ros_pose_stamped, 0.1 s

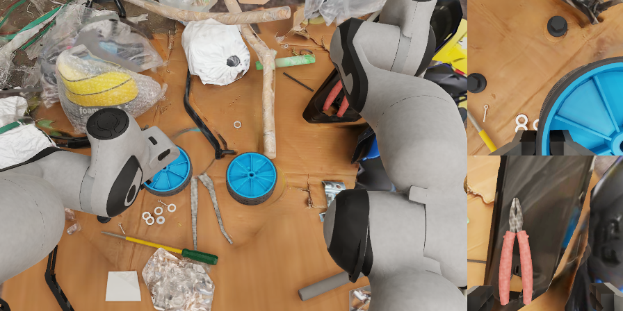R 755 -467 157, 4 -4 -100, -54 -84 1, 77. L 531 96 113, 0 0 -100, 59 -81 0, 10. Camera 200 -88 973, 41 -3 -91, -7 -100 0
right_pose: {position: {x: 0.7553, y: -0.4673, z: 0.1572}, orientation: {x: 0.959, y: -0.281, z: 0.024, w: 0.013}}
right_gripper: {position: 0.0775}
left_pose: {position: {x: 0.5309, y: 0.0957, z: 0.1130}, orientation: {x: 0.950, y: 0.312, z: -0.002, w: 0.002}}
left_gripper: {position: 0.0100}

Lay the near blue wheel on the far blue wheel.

right_pose: {position: {x: 0.7554, y: -0.4672, z: 0.1573}, orientation: {x: 0.959, y: -0.281, z: 0.024, w: 0.013}}
right_gripper: {position: 0.0780}
left_pose: {position: {x: 0.5301, y: 0.0628, z: 0.1125}, orientation: {x: 0.950, y: 0.312, z: -0.003, w: 0.000}}
left_gripper: {position: 0.0000}
